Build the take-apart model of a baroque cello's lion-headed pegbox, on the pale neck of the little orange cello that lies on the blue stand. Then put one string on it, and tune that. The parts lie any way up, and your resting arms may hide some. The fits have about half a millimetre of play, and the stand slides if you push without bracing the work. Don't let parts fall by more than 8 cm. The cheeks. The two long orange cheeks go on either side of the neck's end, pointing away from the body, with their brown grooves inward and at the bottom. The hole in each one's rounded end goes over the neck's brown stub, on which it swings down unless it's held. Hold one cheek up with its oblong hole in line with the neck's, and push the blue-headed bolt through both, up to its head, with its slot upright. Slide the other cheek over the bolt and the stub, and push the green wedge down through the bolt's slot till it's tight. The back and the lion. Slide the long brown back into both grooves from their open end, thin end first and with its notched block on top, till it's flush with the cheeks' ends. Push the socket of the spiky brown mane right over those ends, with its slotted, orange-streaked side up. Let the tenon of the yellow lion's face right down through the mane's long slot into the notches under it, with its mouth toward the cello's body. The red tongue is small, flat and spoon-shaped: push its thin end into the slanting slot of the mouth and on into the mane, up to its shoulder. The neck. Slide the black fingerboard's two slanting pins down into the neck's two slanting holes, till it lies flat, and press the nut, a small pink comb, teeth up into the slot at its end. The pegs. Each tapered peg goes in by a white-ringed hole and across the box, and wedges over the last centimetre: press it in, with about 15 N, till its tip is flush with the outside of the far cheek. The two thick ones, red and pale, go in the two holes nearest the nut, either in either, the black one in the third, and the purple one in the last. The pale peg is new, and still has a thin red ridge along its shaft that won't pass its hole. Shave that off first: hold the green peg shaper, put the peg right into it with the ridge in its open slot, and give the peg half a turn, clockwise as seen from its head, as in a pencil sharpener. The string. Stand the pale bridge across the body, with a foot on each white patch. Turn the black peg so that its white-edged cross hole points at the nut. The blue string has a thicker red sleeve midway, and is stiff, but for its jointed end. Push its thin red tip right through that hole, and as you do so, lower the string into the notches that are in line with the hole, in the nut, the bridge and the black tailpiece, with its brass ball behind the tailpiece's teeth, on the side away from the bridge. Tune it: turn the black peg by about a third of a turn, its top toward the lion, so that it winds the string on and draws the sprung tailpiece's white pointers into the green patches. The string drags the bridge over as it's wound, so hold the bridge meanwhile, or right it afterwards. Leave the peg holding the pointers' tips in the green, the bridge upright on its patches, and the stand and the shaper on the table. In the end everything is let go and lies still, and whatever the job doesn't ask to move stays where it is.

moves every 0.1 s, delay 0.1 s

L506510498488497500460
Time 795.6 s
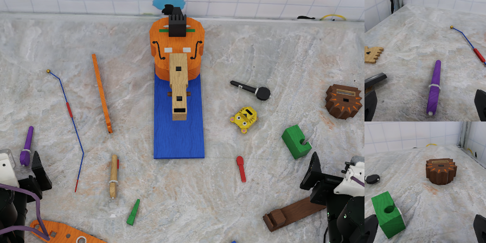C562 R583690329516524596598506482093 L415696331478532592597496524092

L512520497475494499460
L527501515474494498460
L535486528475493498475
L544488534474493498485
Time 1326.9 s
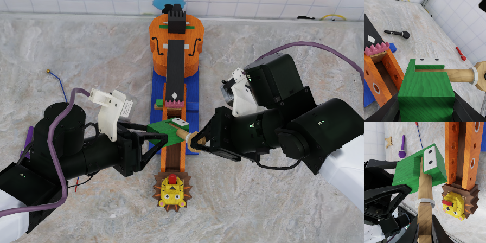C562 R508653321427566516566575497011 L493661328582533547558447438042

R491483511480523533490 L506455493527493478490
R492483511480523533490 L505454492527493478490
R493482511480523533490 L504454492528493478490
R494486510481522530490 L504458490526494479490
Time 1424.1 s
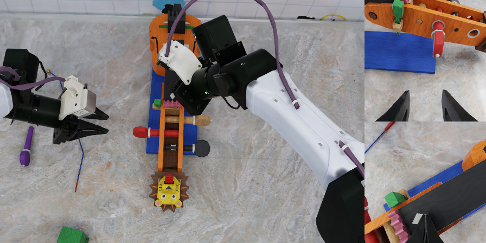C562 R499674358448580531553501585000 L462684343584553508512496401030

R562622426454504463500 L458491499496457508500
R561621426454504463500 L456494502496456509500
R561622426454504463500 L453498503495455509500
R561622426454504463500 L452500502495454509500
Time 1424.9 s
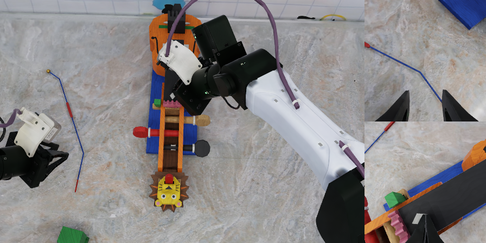C562 R499674358448580531553501585000 L437693331545574550583488445030

R561621426454504463500 L448498498498454510500
R561622426454504463500 L450497498499456510500
R561622426454504463500 L452497498500457510500
R561622426454504463500 L458495499501463509500
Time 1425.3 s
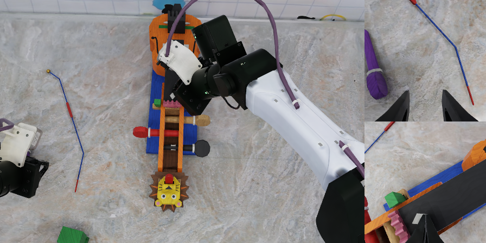C562 R499674358448580531553501585000 L425698327517582554598493480030

R561622426454504463500 L464492501503469508500
R561621426454504463500 L474488504505477506500
R561622426454504463500 L481486505506484505500
R561621426454504463500 L487483508507489504500
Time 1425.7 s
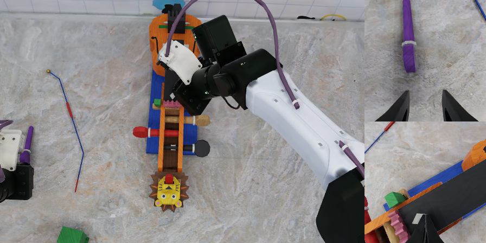C562 R499674358448580531553501585000 L419700325505585553600496497030

R562622426454504463500 L491482509508492504500
R562622427454504463500 L492482509508494504500
R561622426454504463500 L493482509508495503500
R561621426454504463500 L493482509508495503500
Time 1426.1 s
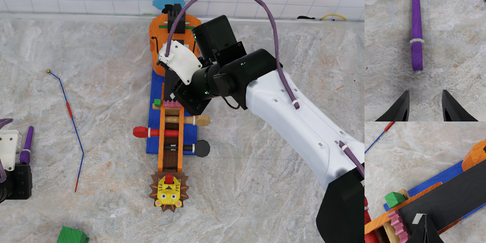C562 R499674358448580531553501585000 L418700325502585553600497501030

R561622426454504463500 L495484508508496503500
R561621426454504463500 L496489507505497502500
R561622426454504463500 L498494504503499501500
R561622426454504463500 L499499502
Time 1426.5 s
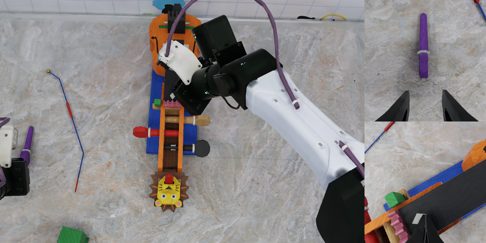C562 R499674358448580531553501585000 L417696327498581558600500504030

R561622426454504463500
R561622426454504463500
R561622426454504463500
R561622426454504463500
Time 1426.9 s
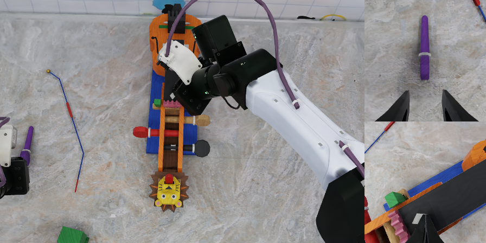C562 R499674358448580531553501585000 L417696327498581559600500504030

R561622426454504463500
R561622426454504463500 L499504511504500501500
R561621426454504463500 L497508522508500501500
R561622426454504463500 L497518524506500501500
R561621426454504463500 L498526520
R561622426454504463500 L499522515501500500500
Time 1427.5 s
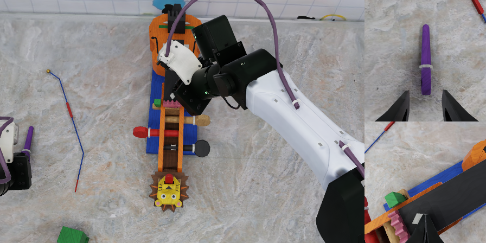C562 R499674358448580531553501585000 L416702333497579562600500504030

R561622426454504463500 L500517511500500500500
R561622426454504463500 L500513508499500500500
R561622426454504463500 L501514505
R561622426454504463500 L501511503
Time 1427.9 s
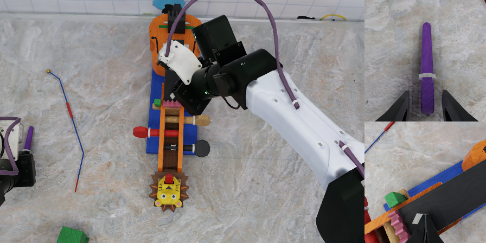C562 R499674358448580531553501585000 L416705335497579562600500504030

R561622426454504463500 L501508502
R561621426454504463500 L501506500
R561622426454504463500 L501506499
R561621426454504463500 L501507498
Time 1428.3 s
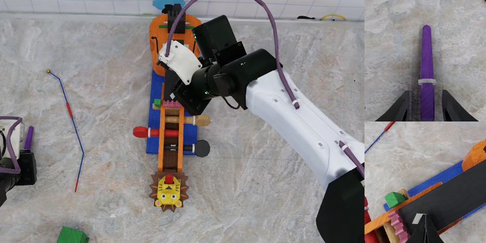C562 R499674358448580531553501585000 L416705336497578563600500504030

R561622426454504463500 L501508497497500500500
R561622426454504463500 L501507497
R561622426454504463500 L501504498
R561622426453504463500 L500502499
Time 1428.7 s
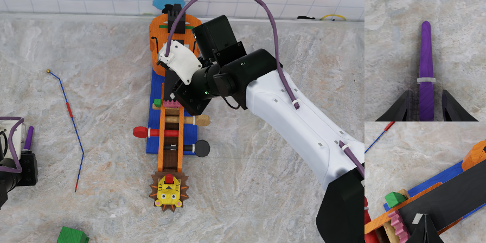C562 R499674358448580531553501585000 L416707336497579561600500504030

R561622426454504463500
R561621426454504463500
R561621426454504463500
R561622426454504463500
R561621426454504463500 L499500499499500500469
R561621426454504463500 L498500499499500500469
R561622426454504463500 L498500499499500500489
